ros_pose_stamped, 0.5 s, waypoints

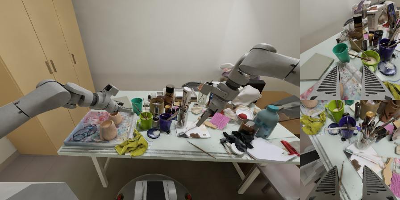R 282 -255 158, 17 28 -94, 81 -59 -3, 76. L 391 177 174, 66 -43 -61, -66 -73 -20, 68. Base. Camera -237 25 593, 86 0 -51, 0 -100 -1
right_pose: {position: {x: 0.2823, y: -0.2552, z: 0.1577}, orientation: {x: -0.879, y: -0.446, z: -0.143, w: 0.088}}
right_gripper: {position: 0.0759}
left_pose: {position: {x: 0.3908, y: 0.1768, z: 0.1742}, orientation: {x: 0.822, y: -0.363, z: 0.433, w: 0.071}}
left_gripper: {position: 0.0684}
base: {forward: 0.0000, left: 0.0000, turn_left: 0.000}

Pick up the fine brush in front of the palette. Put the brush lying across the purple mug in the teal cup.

right_pose: {position: {x: 0.2555, y: -0.2557, z: 0.1219}, orientation: {x: -0.896, y: -0.429, z: -0.096, w: 0.064}}
right_gripper: {position: 0.0587}
left_pose: {position: {x: 0.3576, y: 0.0966, z: 0.1742}, orientation: {x: 0.740, y: -0.444, z: 0.500, w: 0.070}}
left_gripper: {position: 0.0551}
base: {forward: -0.0001, left: 0.0000, turn_left: 0.000}
